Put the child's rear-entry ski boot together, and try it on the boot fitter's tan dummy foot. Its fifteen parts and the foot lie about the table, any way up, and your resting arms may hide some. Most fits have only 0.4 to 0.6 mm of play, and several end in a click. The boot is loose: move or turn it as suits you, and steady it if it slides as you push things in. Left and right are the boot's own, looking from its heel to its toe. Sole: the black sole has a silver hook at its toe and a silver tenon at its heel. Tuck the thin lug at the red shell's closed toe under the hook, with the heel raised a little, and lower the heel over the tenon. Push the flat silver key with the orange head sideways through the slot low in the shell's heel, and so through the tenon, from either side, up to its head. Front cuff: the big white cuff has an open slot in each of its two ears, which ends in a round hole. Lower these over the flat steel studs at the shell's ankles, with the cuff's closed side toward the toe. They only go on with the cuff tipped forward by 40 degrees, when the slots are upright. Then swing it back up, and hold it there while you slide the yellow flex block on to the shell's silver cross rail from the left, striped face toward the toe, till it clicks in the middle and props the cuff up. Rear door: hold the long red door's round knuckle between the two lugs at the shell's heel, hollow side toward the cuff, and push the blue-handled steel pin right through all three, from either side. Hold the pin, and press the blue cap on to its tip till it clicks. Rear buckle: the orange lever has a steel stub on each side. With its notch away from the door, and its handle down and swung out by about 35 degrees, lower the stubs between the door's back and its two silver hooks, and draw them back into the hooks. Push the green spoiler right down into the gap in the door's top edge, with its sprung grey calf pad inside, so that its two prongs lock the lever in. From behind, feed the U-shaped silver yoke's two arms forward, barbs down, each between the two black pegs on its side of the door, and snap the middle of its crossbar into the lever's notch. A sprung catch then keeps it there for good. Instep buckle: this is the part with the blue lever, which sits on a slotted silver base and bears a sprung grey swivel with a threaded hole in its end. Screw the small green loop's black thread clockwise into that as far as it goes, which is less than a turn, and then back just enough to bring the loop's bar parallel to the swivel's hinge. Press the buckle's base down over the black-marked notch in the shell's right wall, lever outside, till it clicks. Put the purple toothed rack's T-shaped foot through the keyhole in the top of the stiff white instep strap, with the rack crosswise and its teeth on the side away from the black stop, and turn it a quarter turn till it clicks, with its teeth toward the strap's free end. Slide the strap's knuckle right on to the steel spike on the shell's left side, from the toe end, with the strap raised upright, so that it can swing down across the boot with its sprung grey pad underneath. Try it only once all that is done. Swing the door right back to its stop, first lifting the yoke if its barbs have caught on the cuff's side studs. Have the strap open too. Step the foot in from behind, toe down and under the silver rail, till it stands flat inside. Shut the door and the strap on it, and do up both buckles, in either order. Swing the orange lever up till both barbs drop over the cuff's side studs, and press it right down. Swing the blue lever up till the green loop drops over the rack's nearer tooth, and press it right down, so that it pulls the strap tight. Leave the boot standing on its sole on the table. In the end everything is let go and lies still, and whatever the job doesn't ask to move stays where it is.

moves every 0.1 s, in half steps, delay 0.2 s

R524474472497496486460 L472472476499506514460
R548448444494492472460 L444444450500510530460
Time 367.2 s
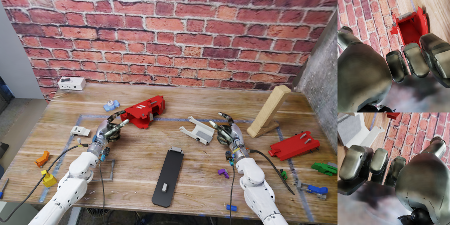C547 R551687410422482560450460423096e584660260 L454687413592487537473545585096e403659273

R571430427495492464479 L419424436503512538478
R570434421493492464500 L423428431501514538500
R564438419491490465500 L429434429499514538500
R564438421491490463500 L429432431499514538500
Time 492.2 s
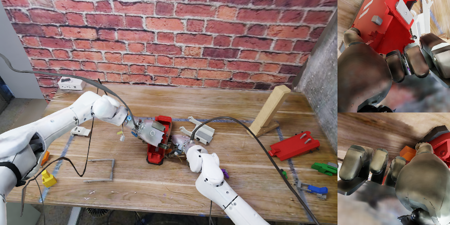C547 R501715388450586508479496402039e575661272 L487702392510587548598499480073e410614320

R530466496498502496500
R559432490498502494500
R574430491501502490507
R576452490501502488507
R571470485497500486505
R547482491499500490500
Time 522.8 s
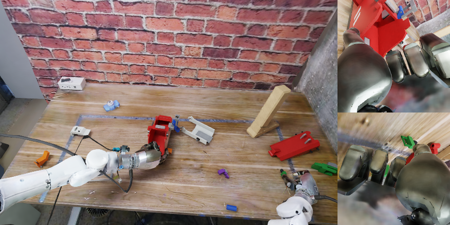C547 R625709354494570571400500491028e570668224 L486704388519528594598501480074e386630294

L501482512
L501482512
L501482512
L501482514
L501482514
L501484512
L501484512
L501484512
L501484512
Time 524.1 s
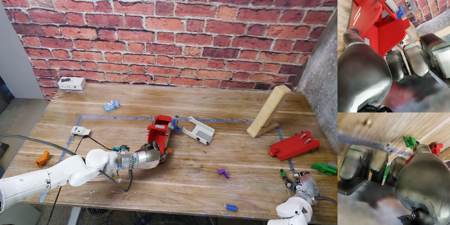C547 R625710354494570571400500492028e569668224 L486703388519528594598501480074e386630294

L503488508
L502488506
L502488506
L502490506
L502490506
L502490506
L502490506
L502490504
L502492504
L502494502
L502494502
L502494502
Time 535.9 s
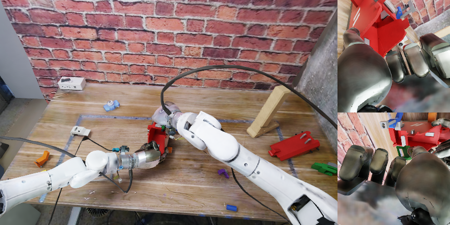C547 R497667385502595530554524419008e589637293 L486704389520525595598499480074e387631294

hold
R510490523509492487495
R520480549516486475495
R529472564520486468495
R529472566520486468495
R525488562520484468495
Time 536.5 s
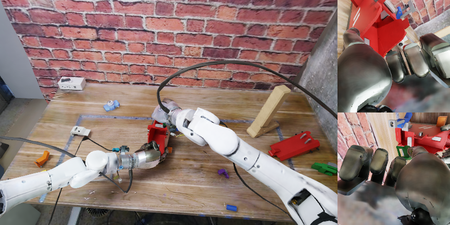C547 R500664393515591540565522427008e589632297 L486704389520525595598499480074e387631294

R525502562520484468495
R522526557516486471495
R517536547512490475495
R513538535511492479495
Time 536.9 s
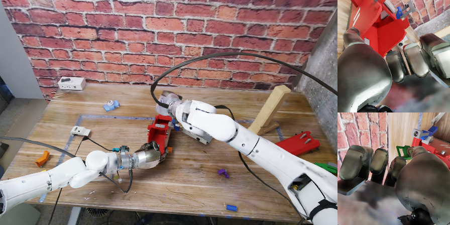C547 R505665405528580553576516437008e588627301 L486704389520525595598499480074e387631294

R505522518505494490495
R503518514503494492495
R505516518505494490495
R507520518505496490495
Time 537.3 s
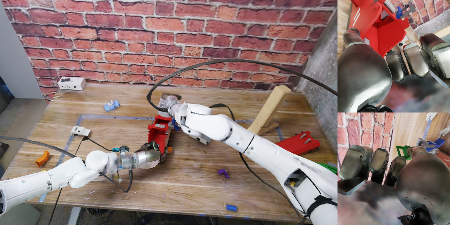C547 R507669409532575558579513440008e587626303 L486704389520525595598499480074e387631294

R505518514503496492495
R503514510504496494495
R503512510504496496495
R501512510502496496495
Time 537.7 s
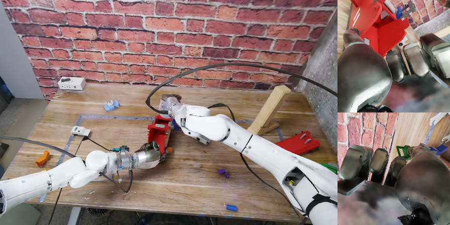C547 R508672412535570562582509443008e586626303 L486704389520525595598499480074e387631294

R505514510502498494495
R503510510504498494495
R498506504
R498504500
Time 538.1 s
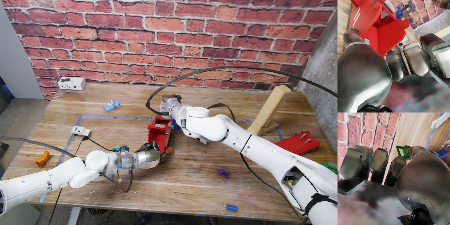C547 R509674414537568564583507445008e586626304 L486704389520525595598499480074e387631294

hold
hold
R498508500498500502495
R500514500
R500518500498500504495
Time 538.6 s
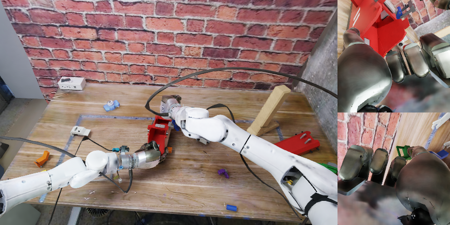C547 R509675414536568564583507445008e586626304 L486704389520525595598499480074e387631294

R500520498
R504522498
R504520498498500502495
R504514498
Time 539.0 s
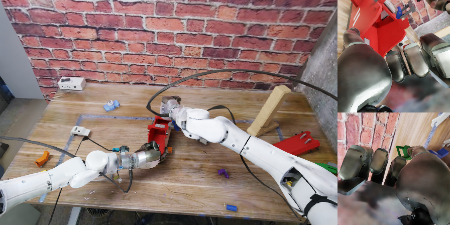C547 R509677414535569564583509445008e585627303 L486704389520525595598499480074e387631294

R504510498
R504506498
R504506498
R504506500
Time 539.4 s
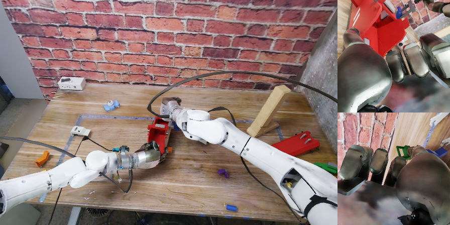C547 R509678414534570563583509445008e586627303 L486704389520525595598499480073e387631294

R504504500
R504504500
R504504498
R504504498
R504504500
R502504500
R502504498
R502504498
R502504498
R504506498
R506508496496500500495
R506508498
R504504500
R504500502
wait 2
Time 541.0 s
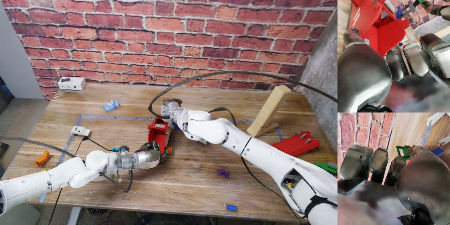C547 R510679414534570562583508445008e586627303 L486704389520525595598499480073e387631294

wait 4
R500500504
R500500506
R498498504
R496498500
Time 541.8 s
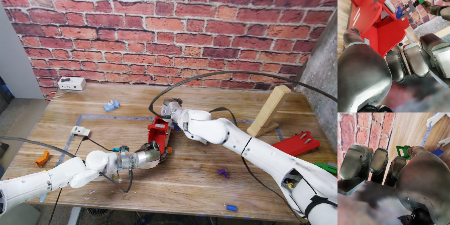C547 R510679414534570562583508445008e586627303 L486704389520525595598499480073e387631294

R496498500
R496498500
R496498498
R496498498
R496500500
hold
R496500498
R496498498
R496498498
R496500498
R496500500
hold
R494500498
R490500497
R490500497
R492500497
R494500498
R494500498
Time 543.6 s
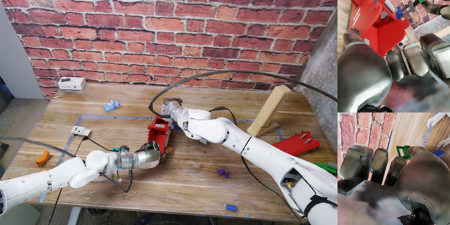C547 R510679414534570562583508445008e585627303 L486704389520525595598499480073e387631294

R496500498
R496500498
R496500498
R496500498
R496500498
R496500498
R496500498
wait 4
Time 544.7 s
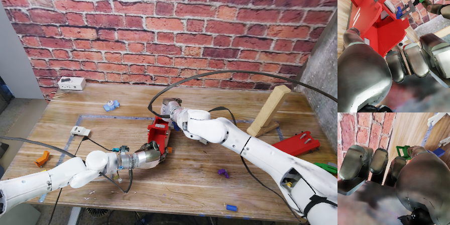C547 R509679414534570562583508445008e585627303 L486704389520525595598499480073e387631294

R502504500502500500495
R504506500
R504512498
R504516498
R504518500
R504520500
